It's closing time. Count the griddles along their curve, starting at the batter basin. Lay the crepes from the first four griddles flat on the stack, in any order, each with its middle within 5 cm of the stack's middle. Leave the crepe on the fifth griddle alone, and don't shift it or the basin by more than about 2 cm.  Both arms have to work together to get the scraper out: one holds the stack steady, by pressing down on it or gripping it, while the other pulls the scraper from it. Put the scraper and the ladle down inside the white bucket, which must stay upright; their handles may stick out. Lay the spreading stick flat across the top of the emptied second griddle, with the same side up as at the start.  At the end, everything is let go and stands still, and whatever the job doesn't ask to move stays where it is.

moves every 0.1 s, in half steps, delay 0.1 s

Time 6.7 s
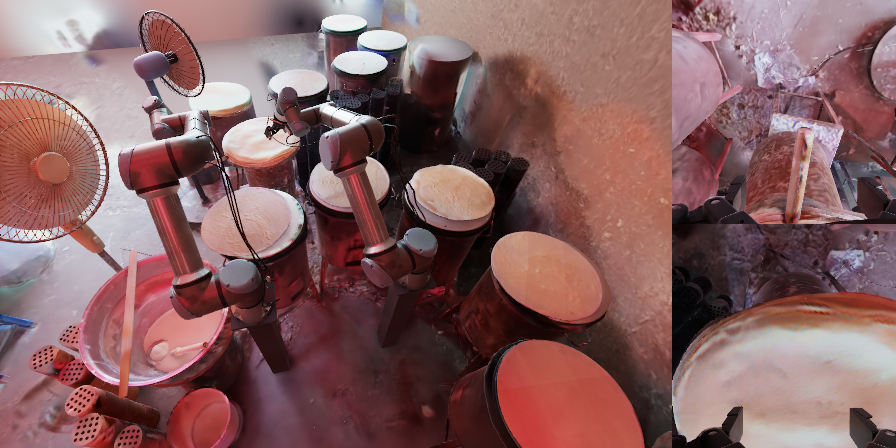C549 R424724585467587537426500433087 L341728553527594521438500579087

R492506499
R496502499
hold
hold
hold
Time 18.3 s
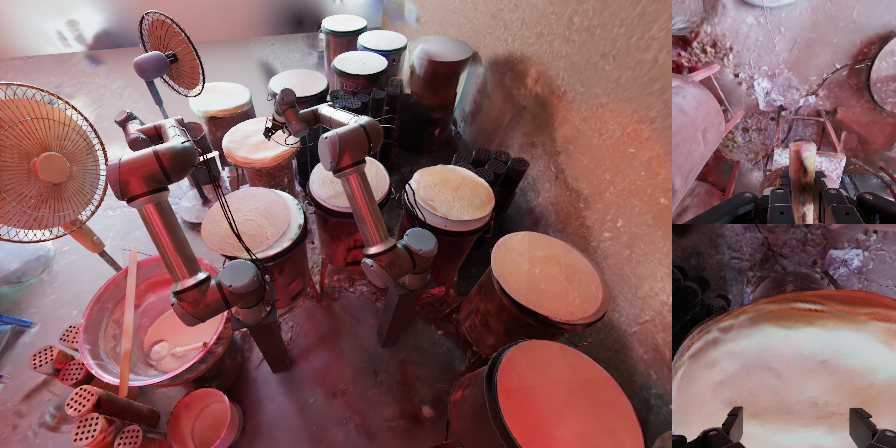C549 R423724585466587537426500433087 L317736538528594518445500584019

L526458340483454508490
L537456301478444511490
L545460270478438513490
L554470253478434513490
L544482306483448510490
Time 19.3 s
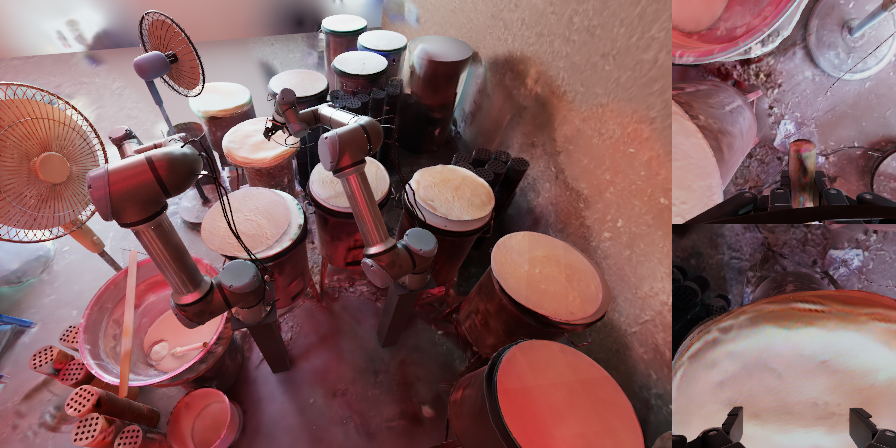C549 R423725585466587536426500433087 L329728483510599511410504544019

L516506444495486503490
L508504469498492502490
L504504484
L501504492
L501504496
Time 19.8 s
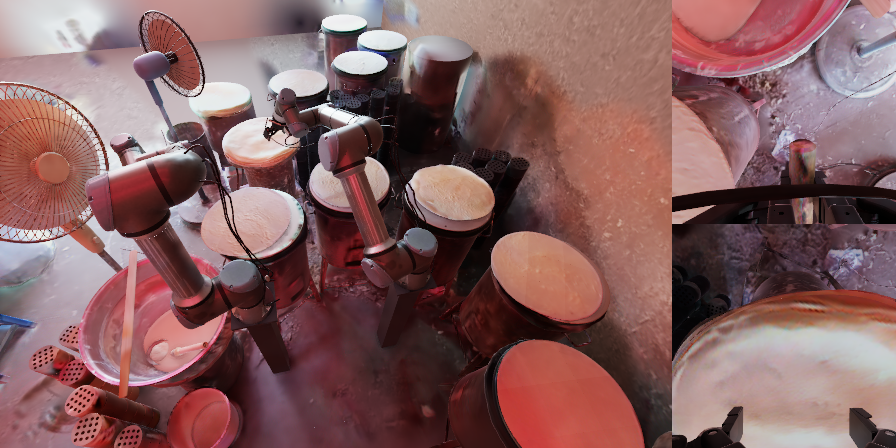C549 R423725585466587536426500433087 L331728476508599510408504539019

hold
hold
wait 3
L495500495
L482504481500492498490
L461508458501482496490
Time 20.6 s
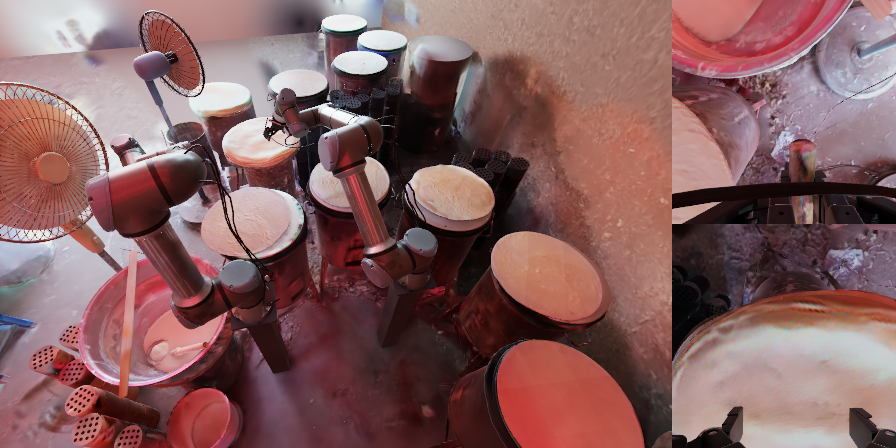C549 R423725585466587536426500433087 L330728476508599510408504538019

L439514427501468494490
L416520394501454492490
L396528357499440490490
L383532321500428488490
L376538285500416486490
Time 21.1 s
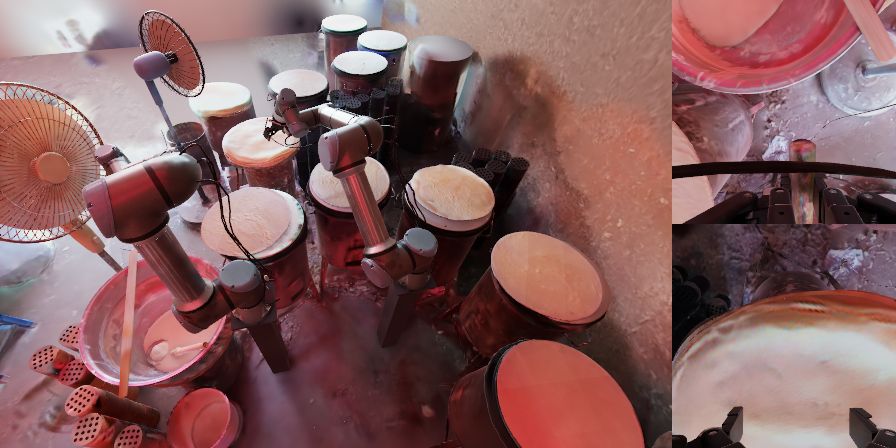C549 R423725585466587536426500433087 L318731461509599512402507517019

L405530326501432490490
L406534300502424488490
L412536272502416486490
L433530313502432488490
L436534275504420488490
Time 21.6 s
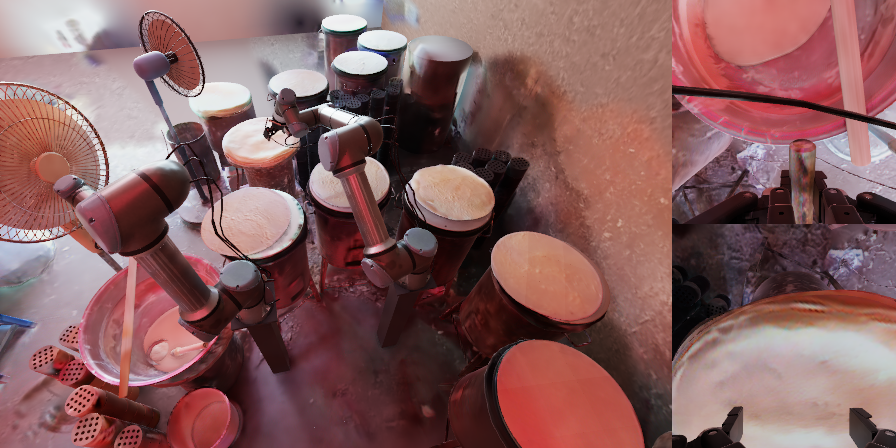C549 R423725585466587536426500433087 L303736430509598517404513476019

L448538245506410487490
L462530289504426488490
L475534254506414487490
L493538227506406485490
L500532280506424489490
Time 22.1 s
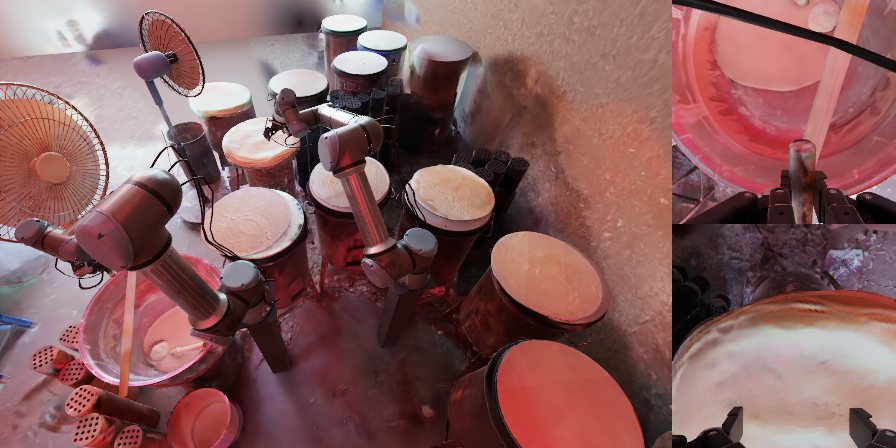C549 R423725585466587536426500433087 L296740399507597522420519443019

L518536250508412487490
L541538231510404487490
L539530283508422489490
L563532262510412487490
L584534251512406487490
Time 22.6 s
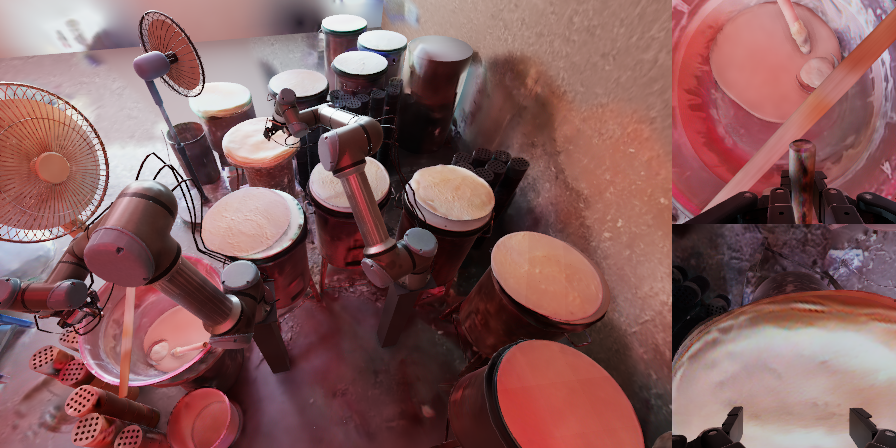C549 R423725585466587536426500433087 L299745358501596528459526413019

L573528304510424489490
L595530291512416489490
L615532290512412489490
L637534280514406490490
L614526330511426491490
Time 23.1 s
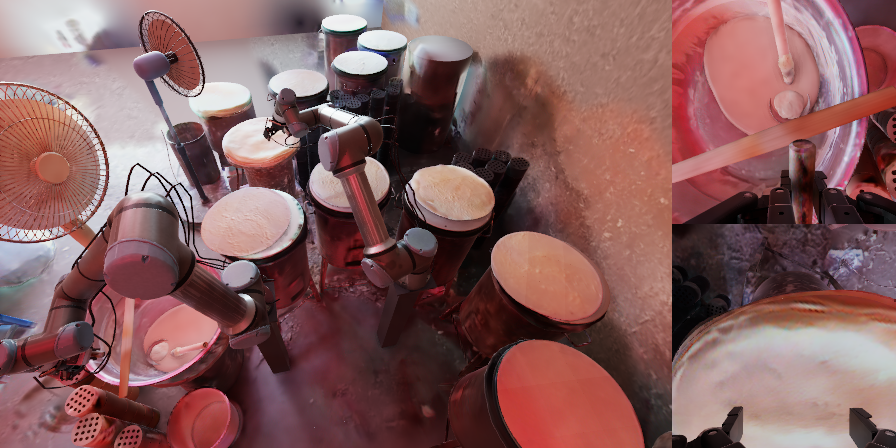C549 R423725585466587536426500433087 L313750325493594532503532405019

L623526337513426492490
L629524352513428494490
L636524357513426494490
L637524369513430494490
L626520388511436495490
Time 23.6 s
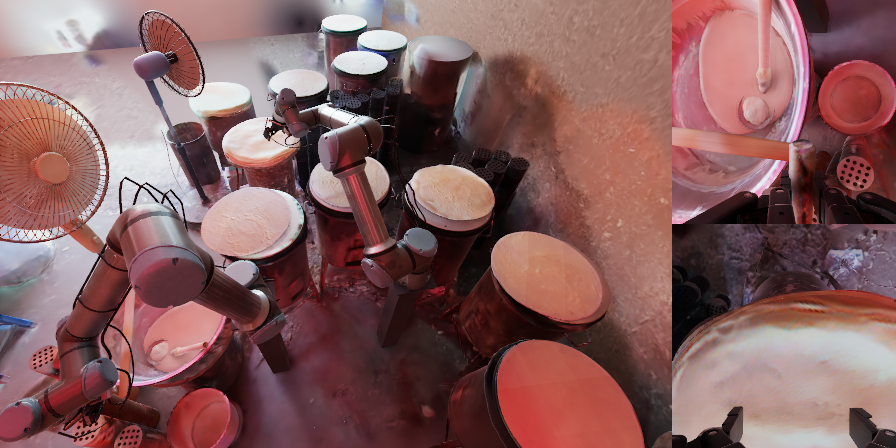C549 R423725585466587536426500433087 L333754300483593533540537416019

L605518413509448495490
L579512438506462497490
L550508462504476499490
L529506480504486499490
L515504490502494500490
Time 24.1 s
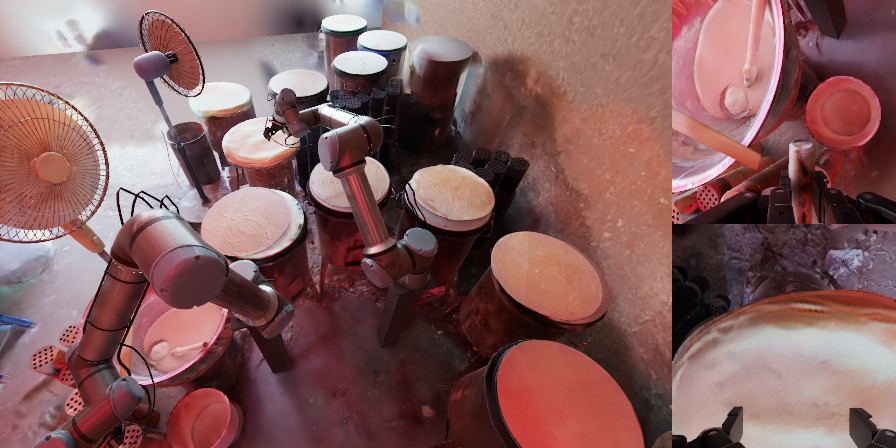C549 R423725585466587536426500433087 L346756289478592532558539428019

L506502497
hold
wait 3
L498510500502498498490
L494530497509492495490
L489564492518484488490
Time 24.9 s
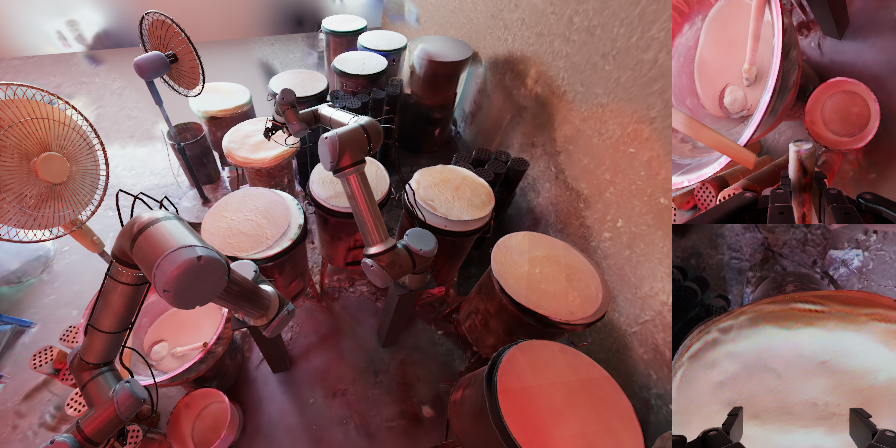C549 R423725585466587536426500433087 L346756289477592533559540430019

L481606489529474482490
L479650489540464473490
L483694494549456466490
L490732503556448459490
L500764514561444452490
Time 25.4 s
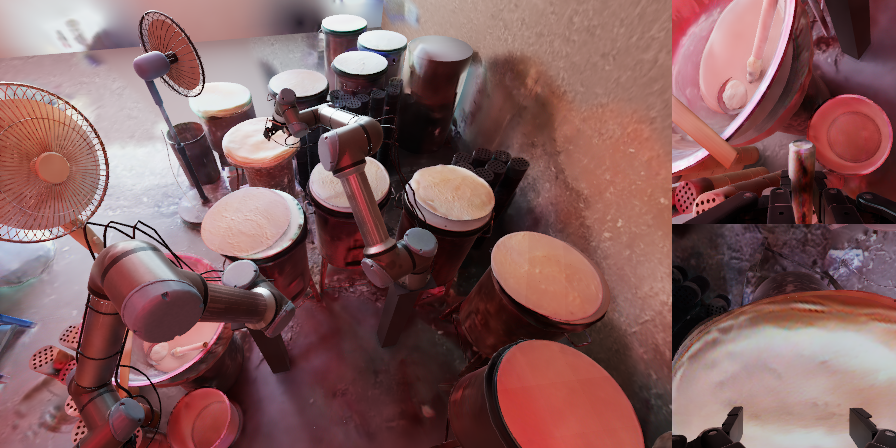C549 R423725585466587536426500433087 L344777288482587547574543449019

L504710515548456462490
L514722528548454458490
L525730542548454456490
L537746557551452452490
L531694551540462461490
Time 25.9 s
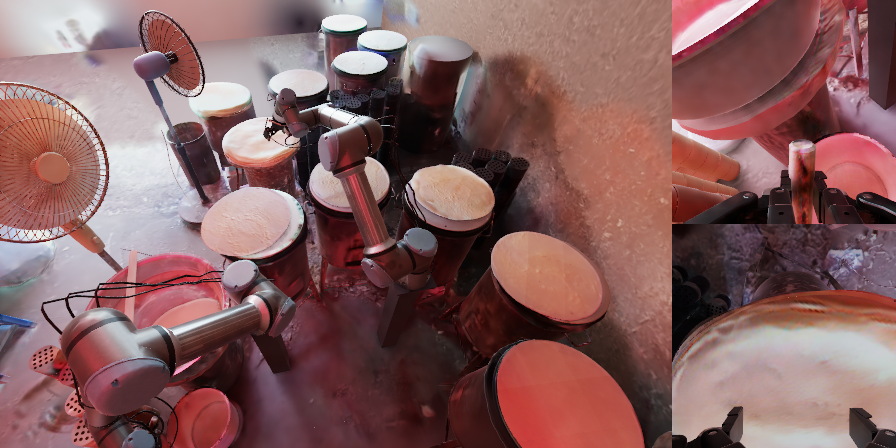C549 R423725585466587536426500433087 L345809291486576563591536478019

L539690558540464461490
L542672562535468462490
L542656562533470466490
L535626551526476473490
L525584536517484482490
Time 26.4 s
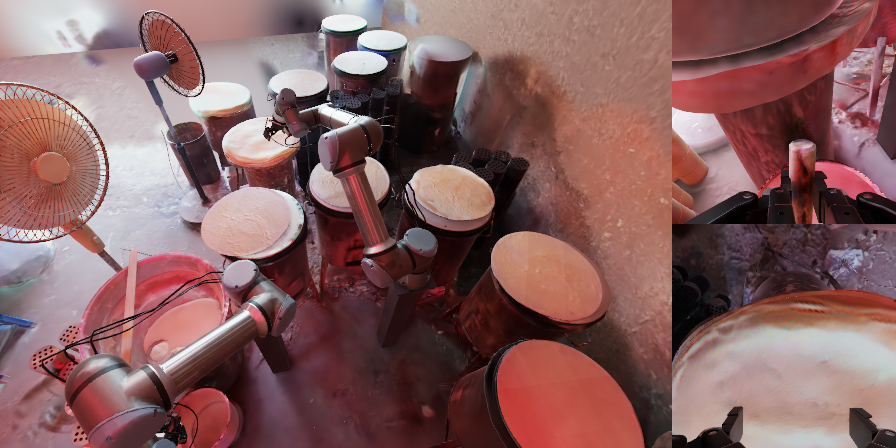C549 R423725585466587536426500433087 L352840300487564576599517503019

L515550522510490489490
L509526511505494495490
L503512505
L500506500
hold
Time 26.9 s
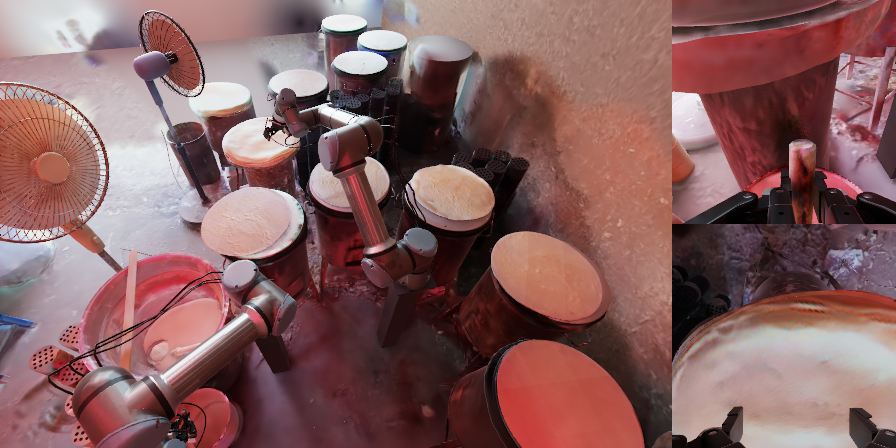C549 R423725585466587536426500433087 L354846303486561578599512508019

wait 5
L499514504500500498490
L495558509503500496490
L491618521503498492490
L491686539506494489490
L498740560506492485490
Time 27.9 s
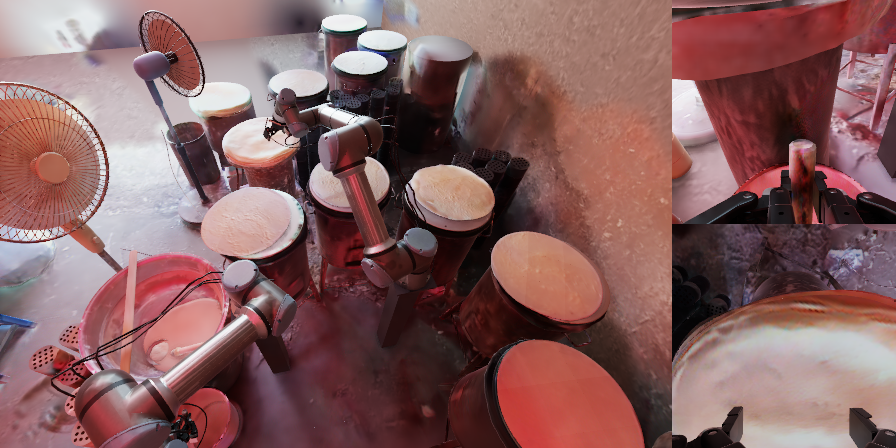C549 R423725585466587536426500433087 L353855304487561578599510509019

L501700555506494487490
L512718572506494485490
L525716584506494485490
L532710589506494487490
L533676581506494489490
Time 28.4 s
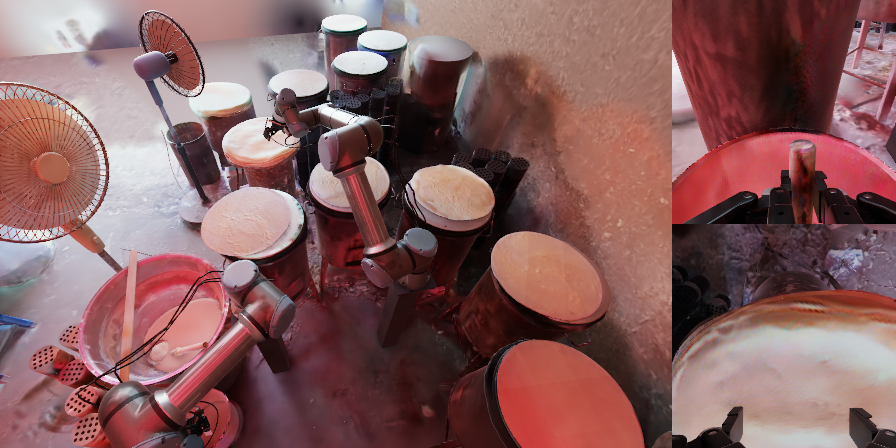C549 R423725585466587536426500433087 L354888314488559580599502513019

L526622560503496492490
L517572539
L509538521
L505518511
L501508504
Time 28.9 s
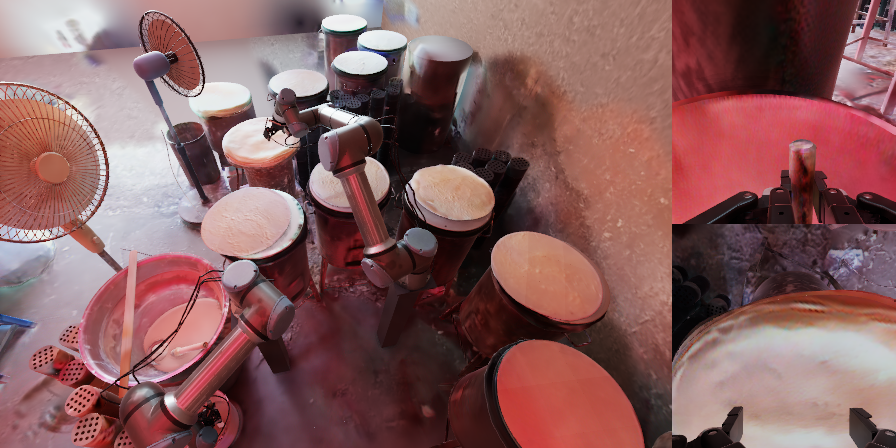C549 R423725585466587536426500433087 L357903321489558580599498515019

L502504502
hold
hold
hold
L500498500500500500525
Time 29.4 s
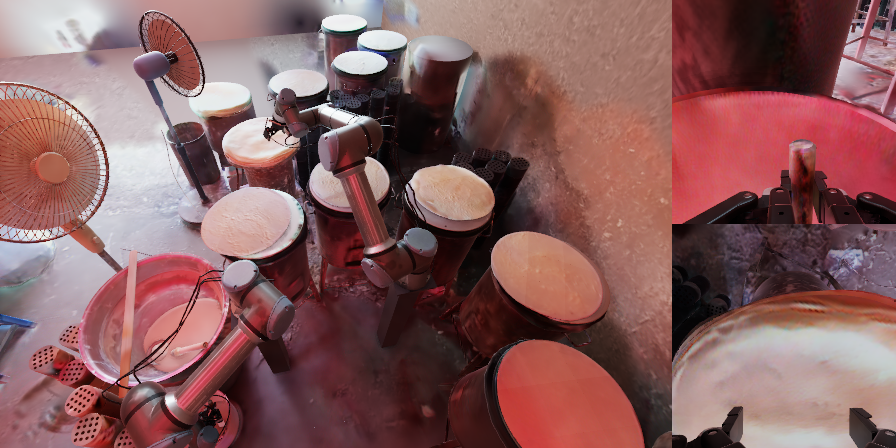C549 R423725585466587536426500433087 L357903322489558580599498515019

L500498500500500500525
L500498500500500500525
L500498500500500500525
L498498500500500500516
hold
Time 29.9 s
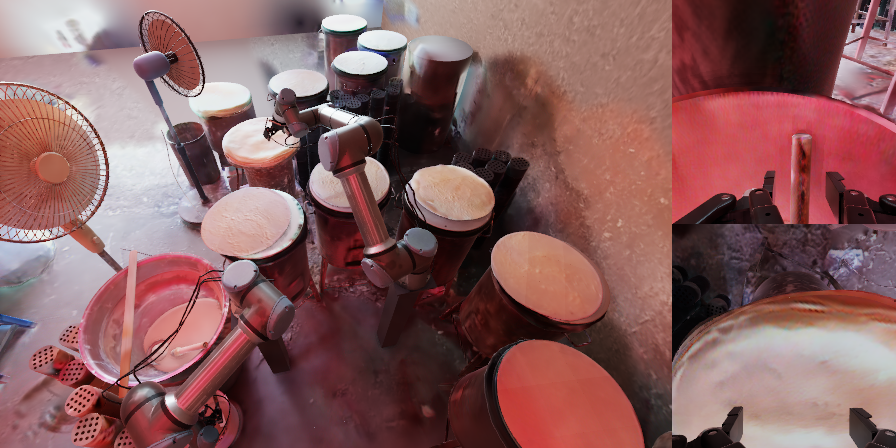C549 R423725585466587536426500433087 L358903322489558580599498515044

hold
hold
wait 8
L497486492
L488446472499502504500
L477386444497504508500
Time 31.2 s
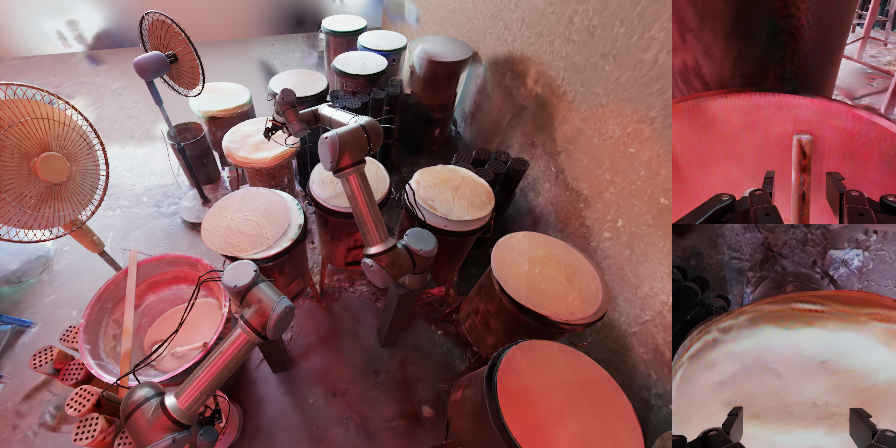C549 R423725585466587536426500433087 L357902321489558580599498515044

L470320421494506511500
L470264407494508515500
L480302425494506513500
L489282430494508513500
L502280442494508513500
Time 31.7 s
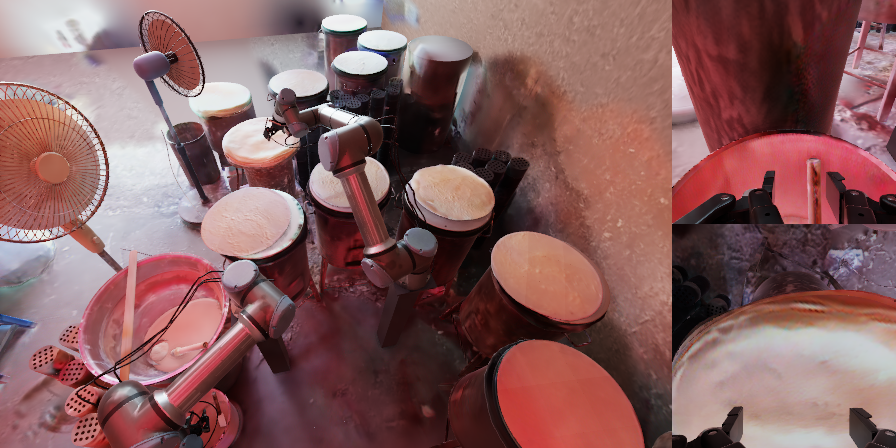C549 R423725585466587536426500433087 L352875310488560579599505512044

L509284451494508513500
L513318465496506512500
L513374480497504508500
L510424489
L507460495
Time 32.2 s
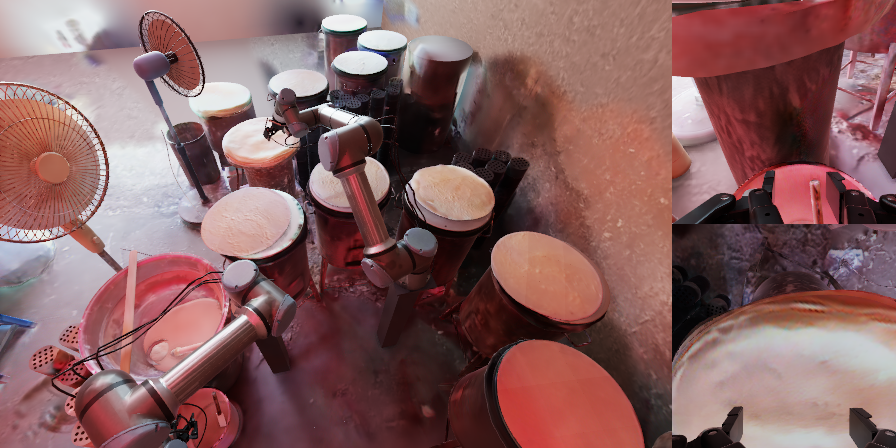C549 R423725585466587536426500433087 L353848304486561578599511509044

L505482497
L504492499
L504496501
hold
hold
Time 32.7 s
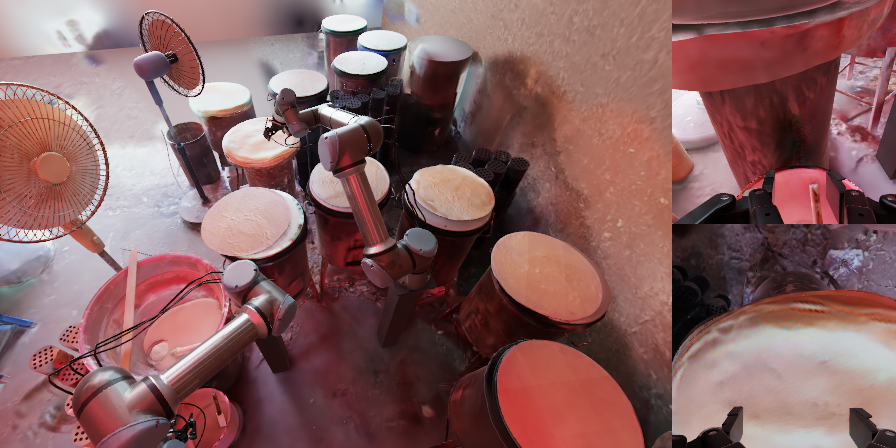C549 R423725585466587536426500433087 L353846303486561578599511508044

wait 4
L497492495500502502500
L490462483497506504500
L480418467493512507500
L471362450488520513500
L466306441484528516500
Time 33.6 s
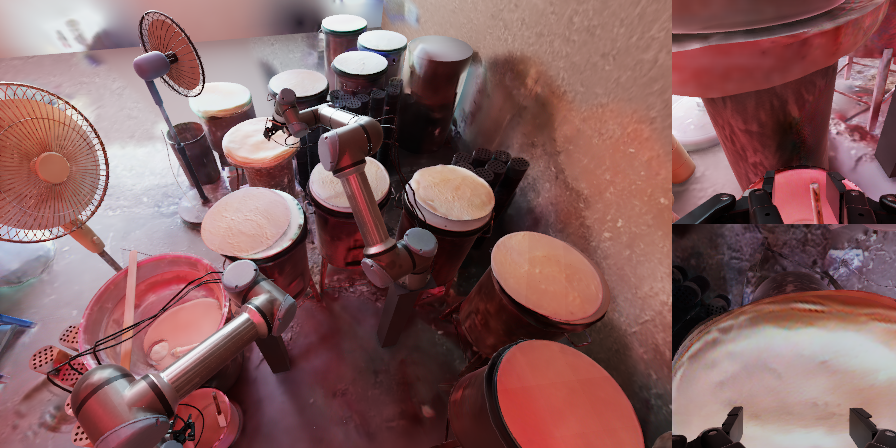C549 R423725585466587536426500433087 L352840301488562577599513505044

L468256439481536520500
L476298454484530516500
L485270462483534518500
L496248471481536520500
L500296482486530516500
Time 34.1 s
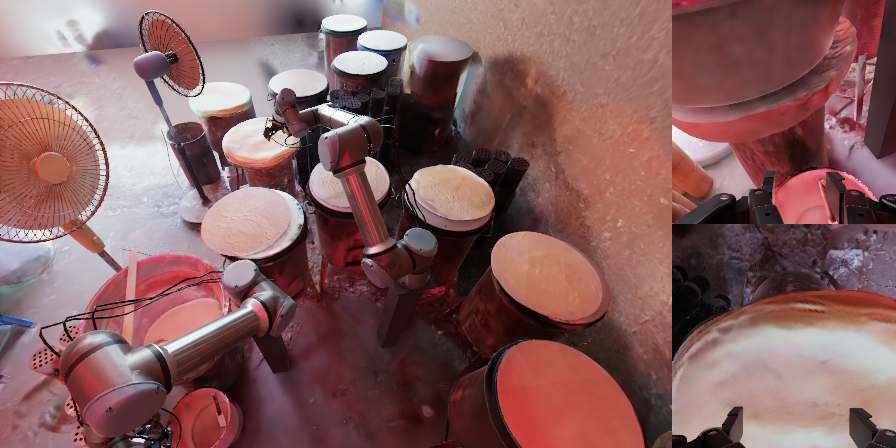C549 R423725585466587536426500433087 L348811293494567574597521489044

L511268491484534516500
L524256503483536518500
L538238517481540518500
L534292517486532514500
L543302526486532514500
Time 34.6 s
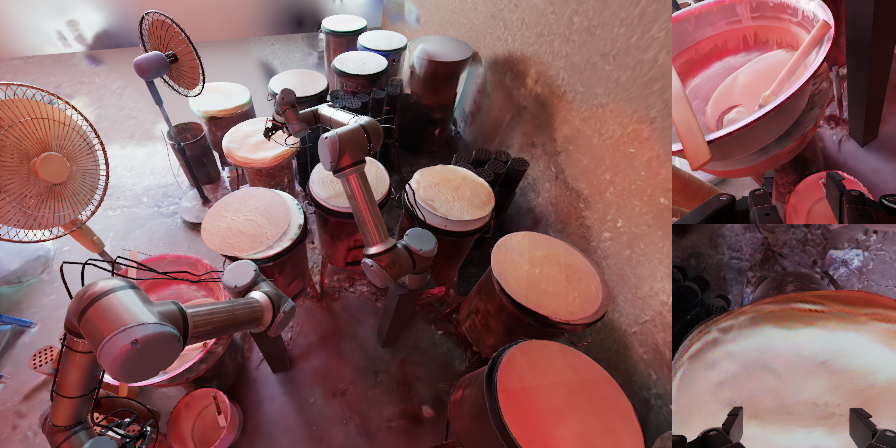C549 R423725585466587536426500433087 L351771292501574567590529467044

L546322532488530513500
L546342534488528511500
L540374530491522509500
L527416522493514505500
L516450514497508504500
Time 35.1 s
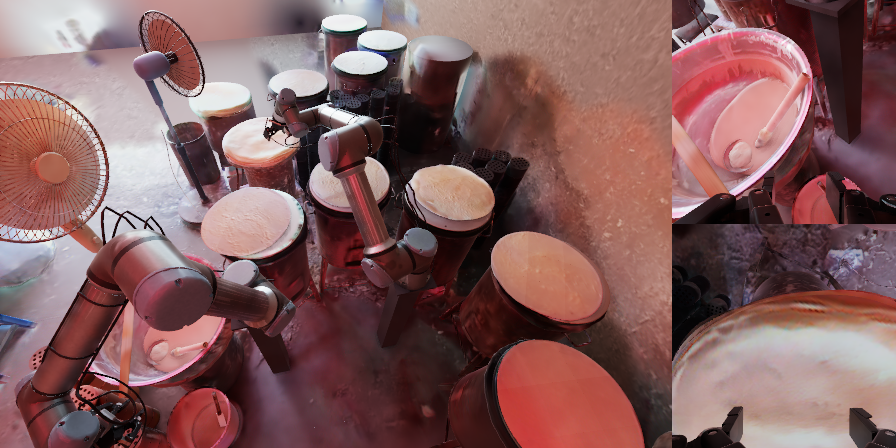C549 R423725585466587536426500433087 L357749295505578563583531455044

L509474509
L503488505
L502494502
hold
hold
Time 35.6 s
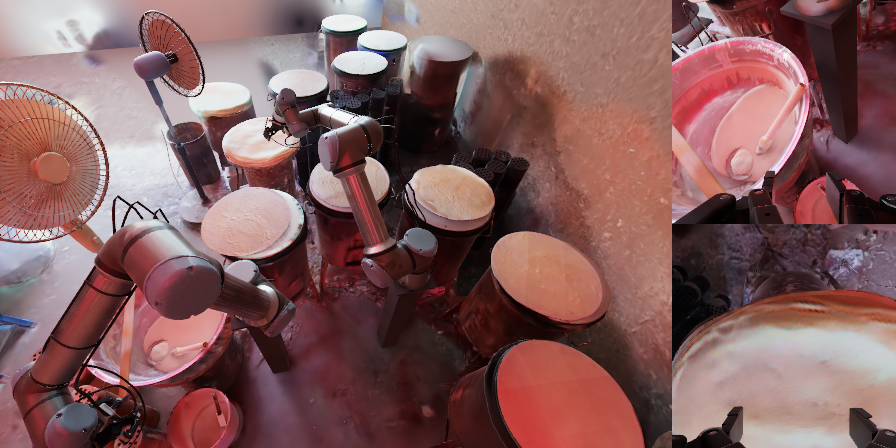C549 R423725585466587536426500433087 L358744297506578562582532452044

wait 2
L497504506498502500500
L491510521496510497500
L484522546493520495500
L475534577489534490500
L471548607484546488500
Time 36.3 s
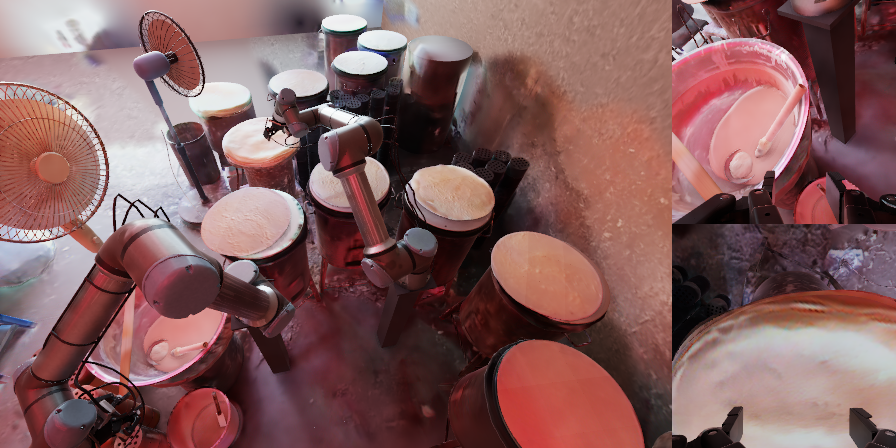C549 R423725585466587536426500433087 L357745299509579561580531449044

L470558633480560485500
L475568652474570484500
L484574665470580486500
L497578671465588487500
L509580669461594489500
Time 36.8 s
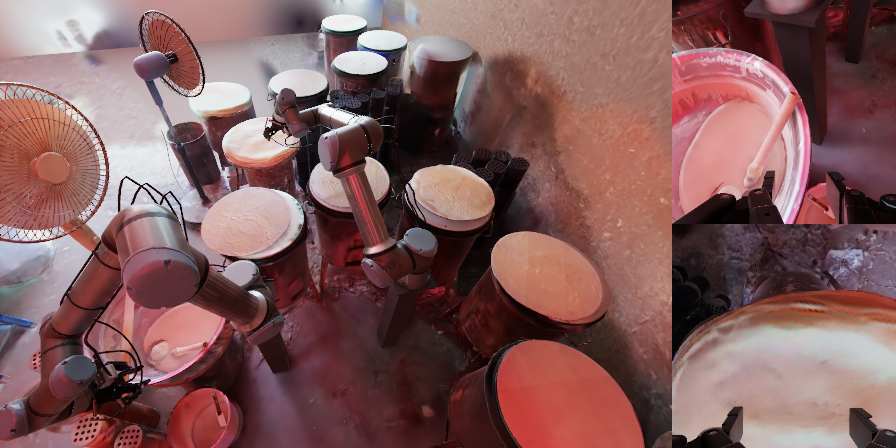C549 R423725585466587536426500433087 L353754319532583545561518423044

L521578660459600492500
L531574645456602496500
L537570628455602502500
L538562610457600506500
L538556592458596510500
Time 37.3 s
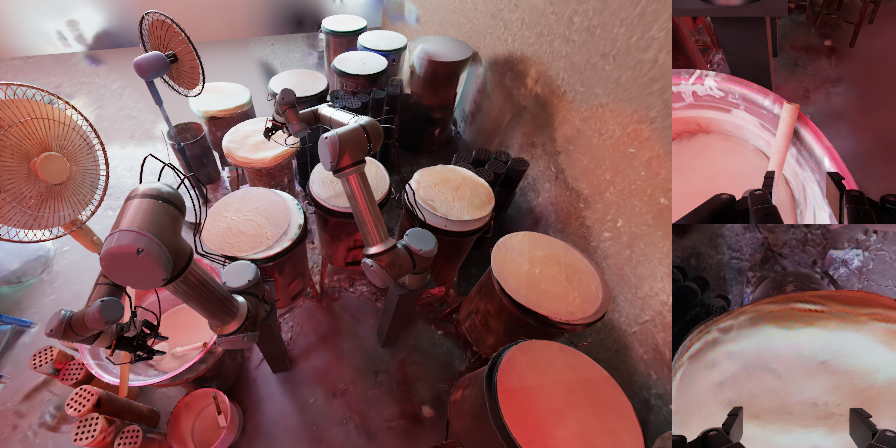C549 R423725585466587536426500433087 L356766345548588500510495401044

L532548573462590513500
L527540556466584516500
L520532543470576516500
L514524532476564517500
L509518523480552515500
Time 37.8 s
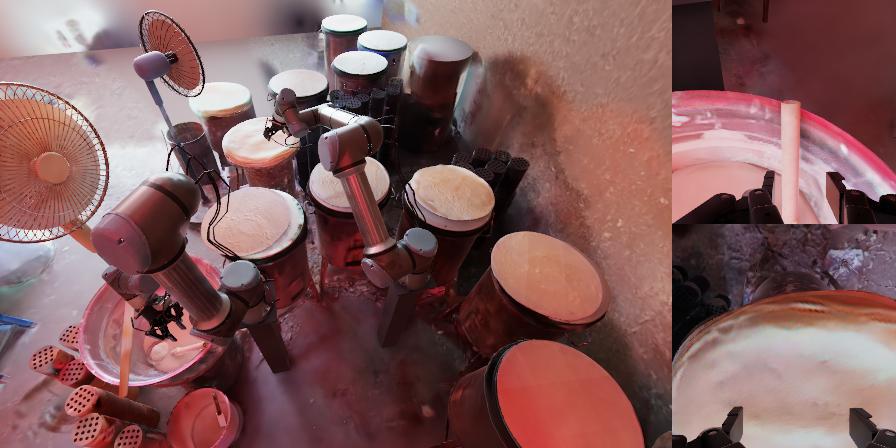C549 R423725585466587536426500433087 L361772355534587465467476409044

L506512515486538512500
L503508508491524507500
L501504504495514503500
L502502502498506502500
hold
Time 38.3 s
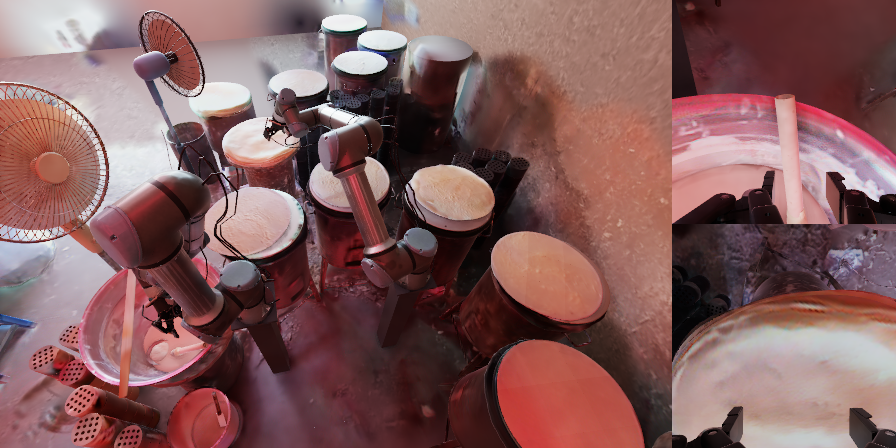C549 R423725585466587536426500433087 L361774357524586455454469417044

hold
hold
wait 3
L503512496498498500500
L505522493496496501500
L508534489492494501500
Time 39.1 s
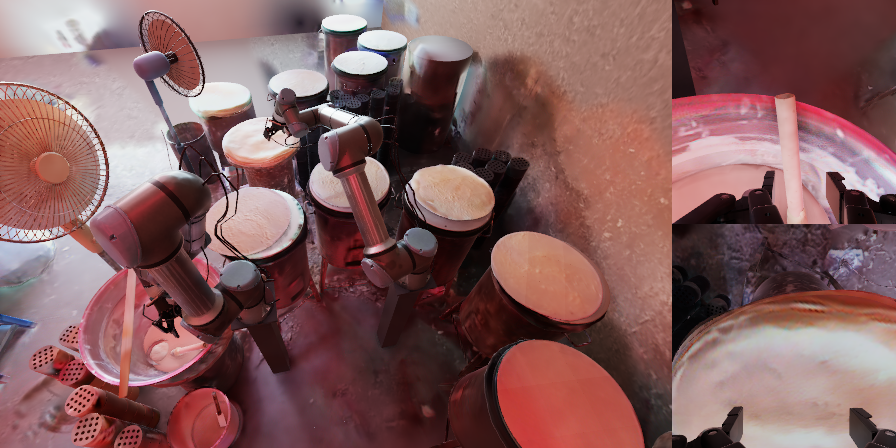C549 R423725585466587536426500433087 L362774357523586455454469417044

L508540485492494501500
L510544485490492501500
L510546485490492501500
L510546485490492501500
L510540487492494499500
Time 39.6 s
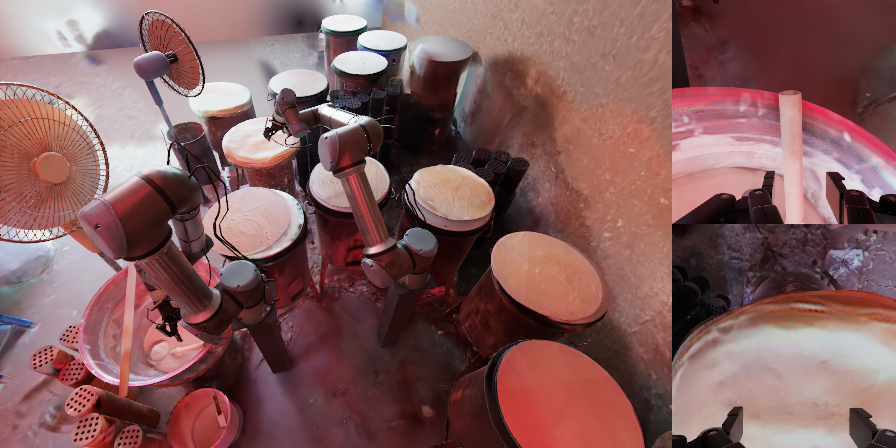C549 R423725585466587536426500433087 L363781355524584452458464417044

L510540485494496499500
L511540481
L511540479496498499500
L513542476
L513542476
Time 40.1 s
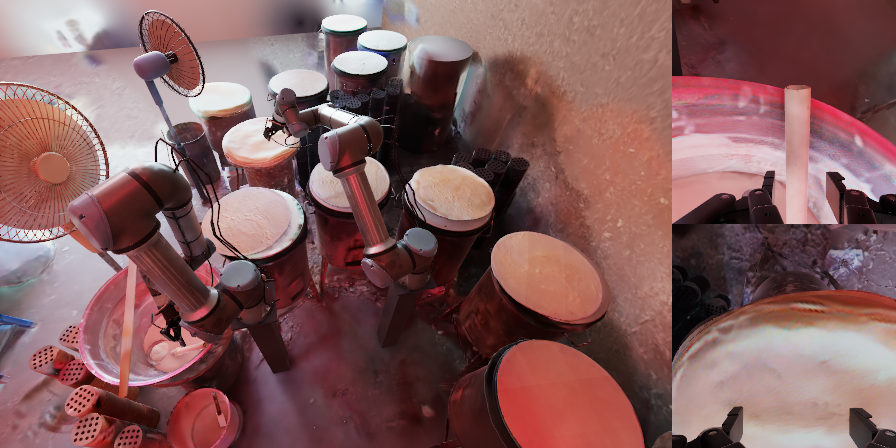C549 R423725585466587536426500433087 L364786353525583450459462417044

L513540476
L513540478498498500500
L511536477
L508526483498498500460
L508518489498500500460
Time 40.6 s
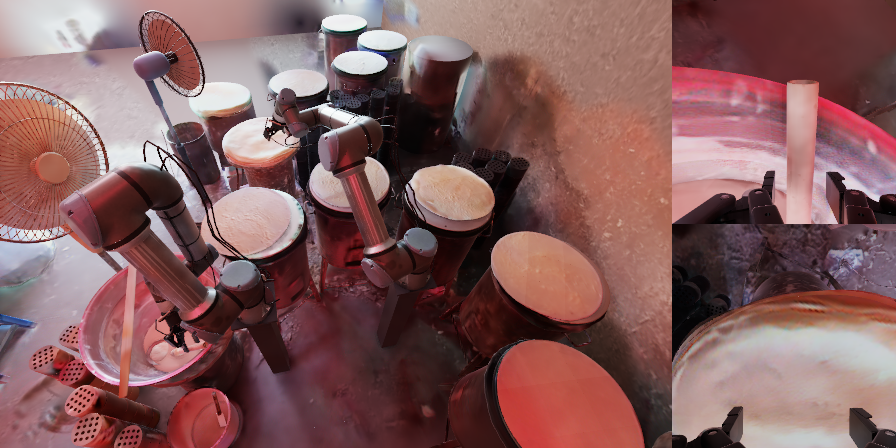C549 R423725585466587536426500433087 L366792350526582449460461417044

L505510493500500500460
L503506496
L502502498500500498471
L502496500500500498477
L502496500500500498477
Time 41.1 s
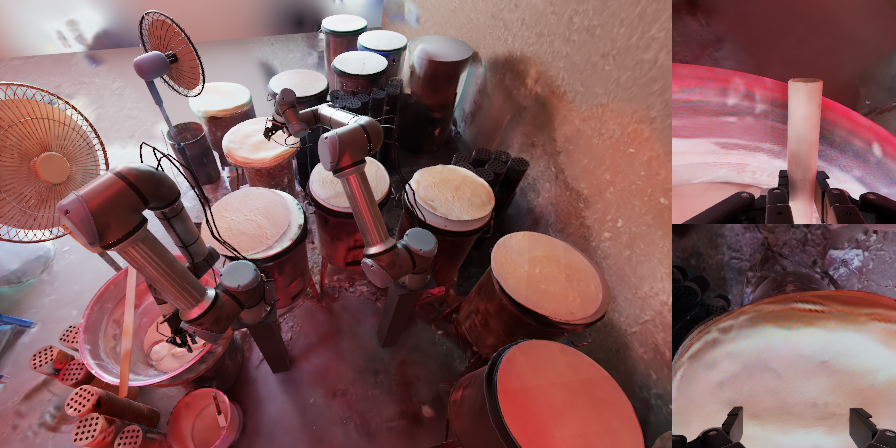C549 R423725585466587536426500433087 L366793349526582449460461417023

L502496500500500498477
hold
hold
hold
hold
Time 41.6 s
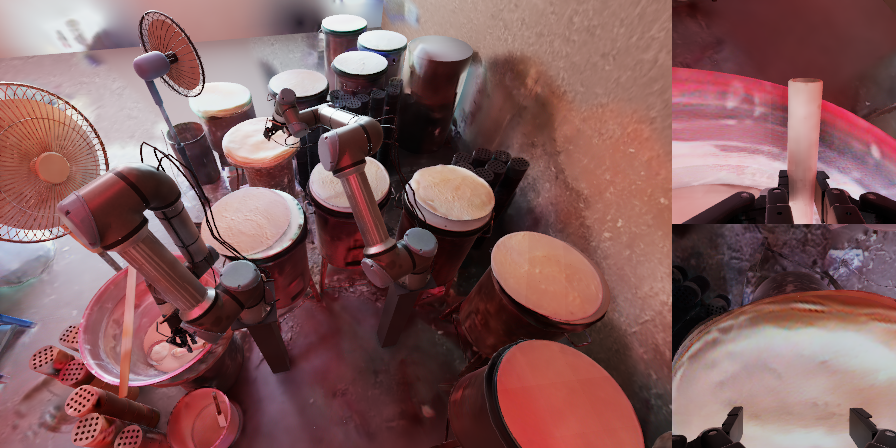C549 R423725585466587536426500433087 L367793349526582449460461417023

L498490500
L496478499
L494466499
L492458499
L490454497
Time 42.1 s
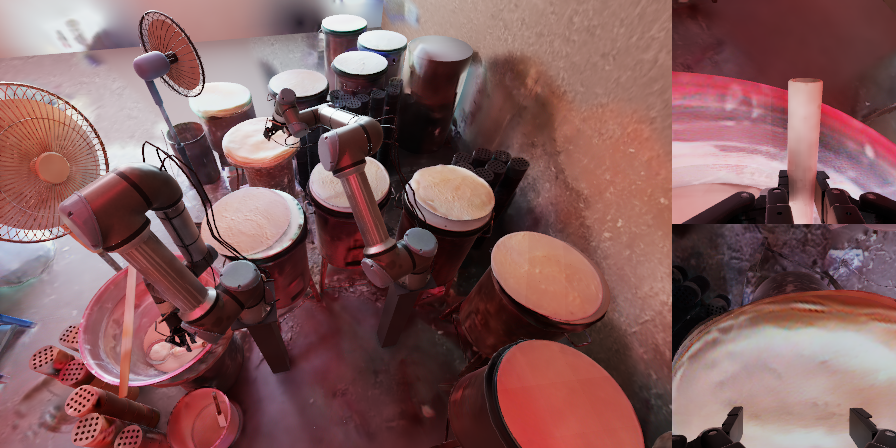C549 R423725585466587536426500433087 L366790349526582449460462417023

L490452497
L490454497
L492466497
L496478497
L498488498
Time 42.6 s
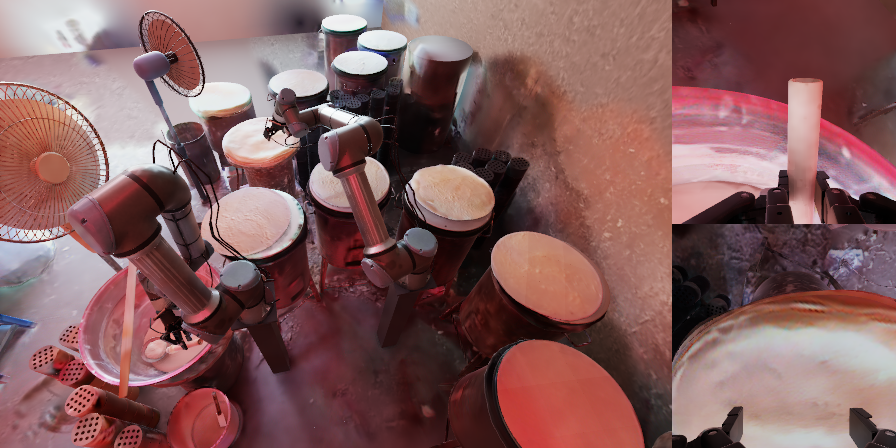C549 R423725585466587536426500433087 L365784348526582450460462417023

L498494498
hold
hold
hold
hold
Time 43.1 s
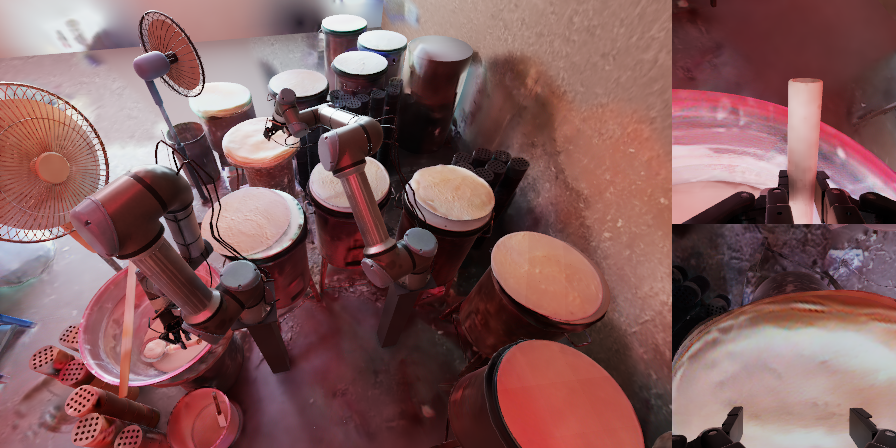C549 R423725585466587536426500433087 L365783348526582449460462417023

L500498500
L499490496503502496490
L497478492505506491490
L496462483510512485490
L495444475515516478490
L499424466520520472490
L502406456522524469490
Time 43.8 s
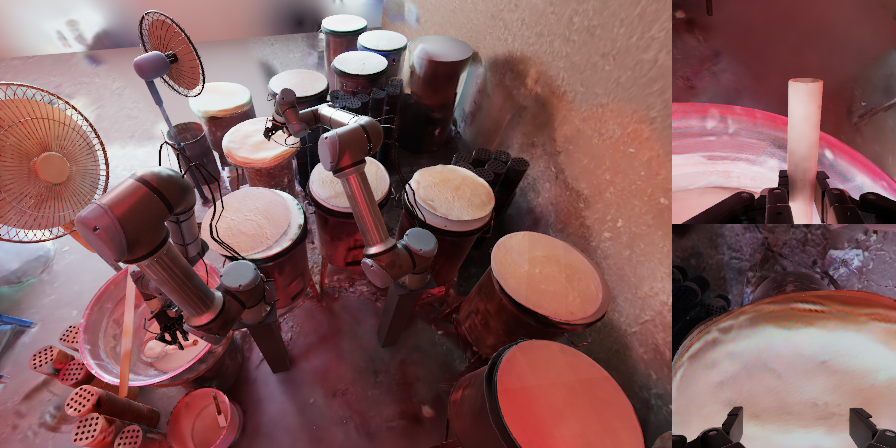C549 R423725585466587536426500433087 L364778346529582451453468418023

L509388447527526465490
L520372440531528464490
L533360434533530464490
L548350432537532465490
L560346431537532467490
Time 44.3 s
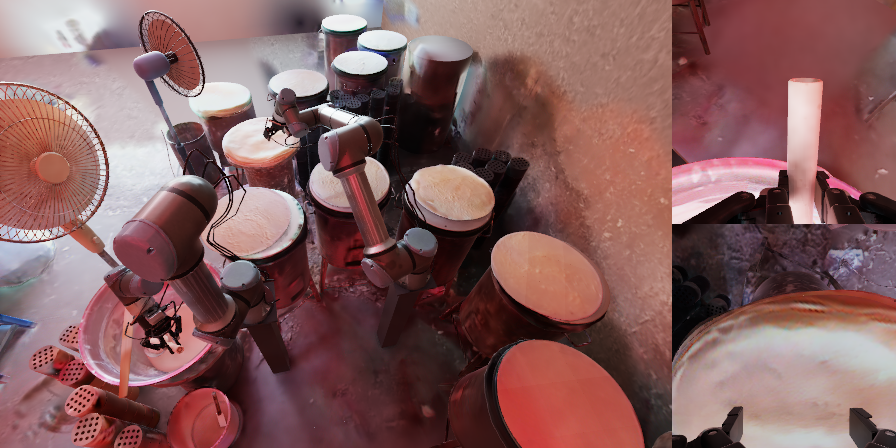C549 R423725585466587536426500433087 L366760337538583459438490422023

L574346433538530471490
L581354438536528473490
L586366447535526477490
L583382457531522480490
L573404468526518485490
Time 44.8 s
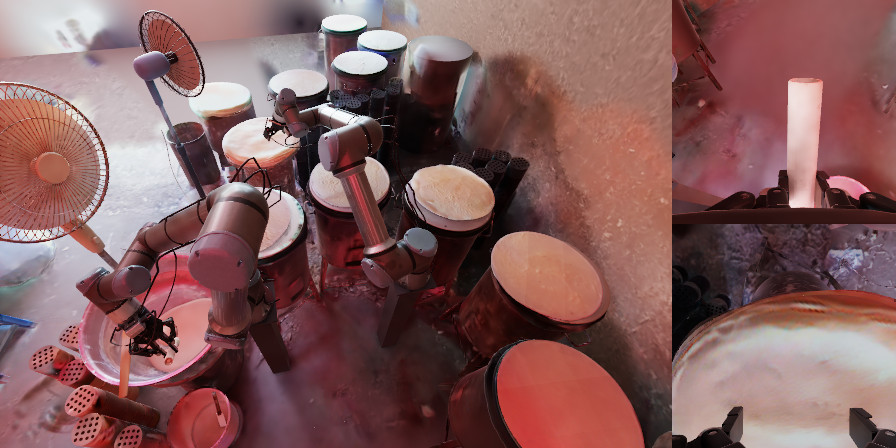C549 R423725585466587536426500433087 L377738328545583468427514433023

L558428478519514491490
L538454487513508494490
L523474493506506497490
L510486497
L504494501
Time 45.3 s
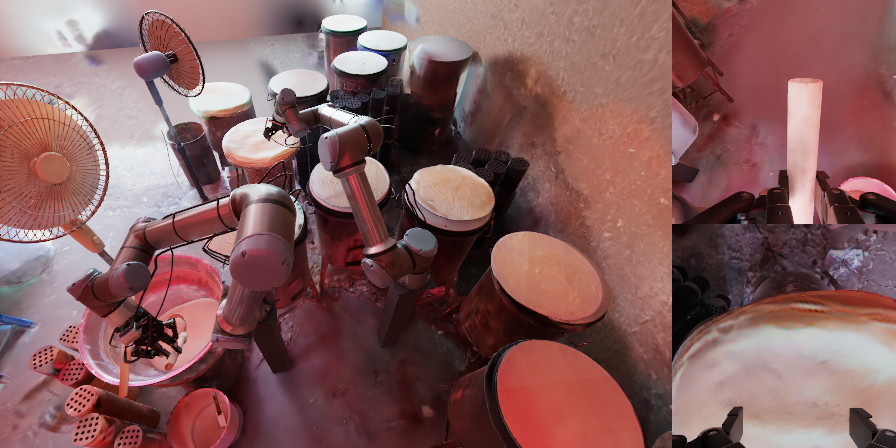C549 R423725585466587536426500433087 L384729325547584472424522439023

hold
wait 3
L500502500500494500490
L502502500500480502490
L504506503499460504490
L506510503497434508490
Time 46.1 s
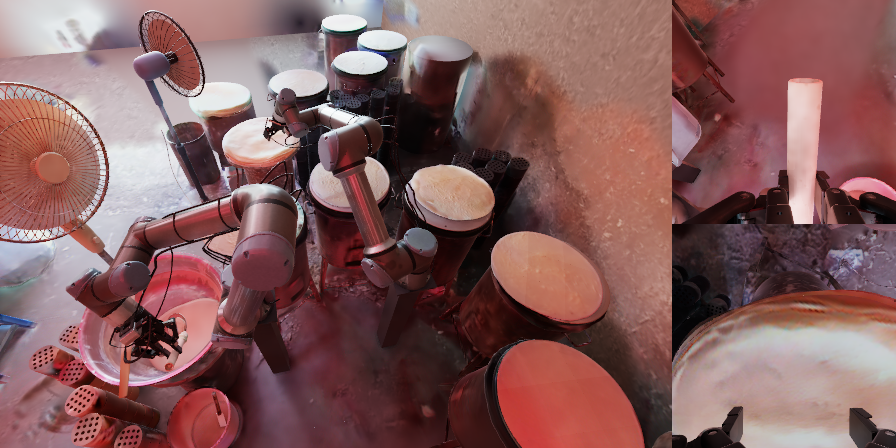C549 R423725585466587536426500433087 L385729325548584474426522436023

L504514501495408507490
L502518498491386507490
L497522494489366505490
L492526487488352502490
L485530476486342498490
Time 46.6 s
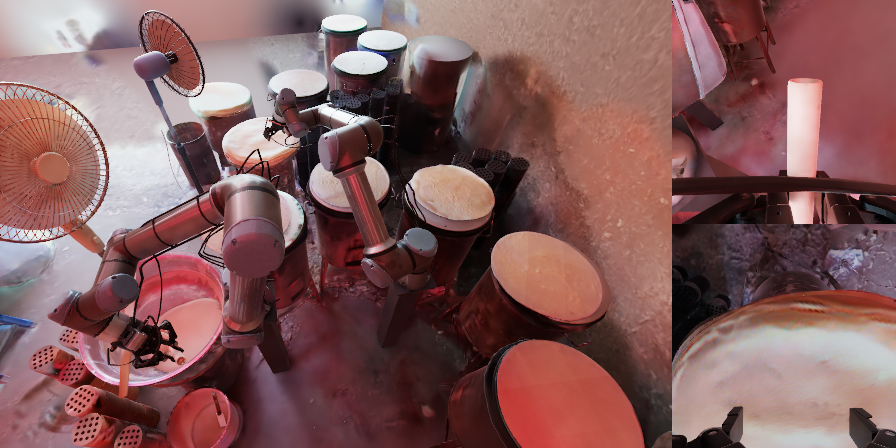C549 R423725585466587536426500433087 L385731325552585495462517409023

L483534465487338494490
L480536455489338488490
L479538447492344485490
L481538443494356483490
L484534441496374483490
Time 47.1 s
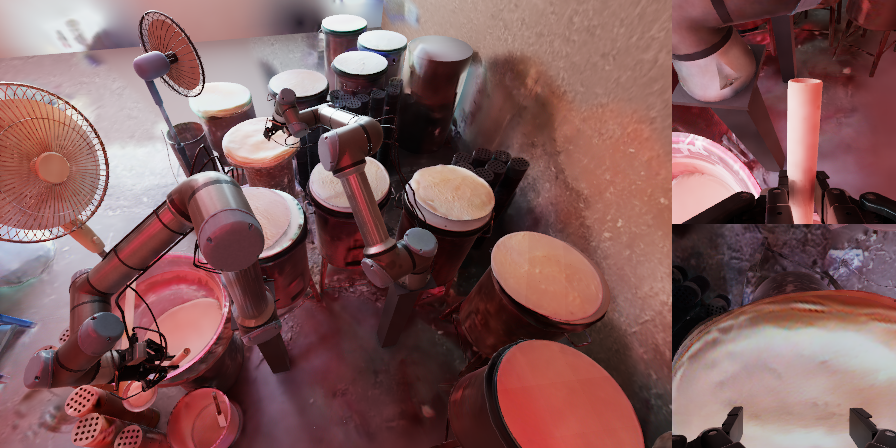C549 R423725585466587536426500433087 L382735320544585531542511410023

L489530448498396484490
L492524458500422488490
L496516471501450492490
L498510484501470496490
L499506490500484498490
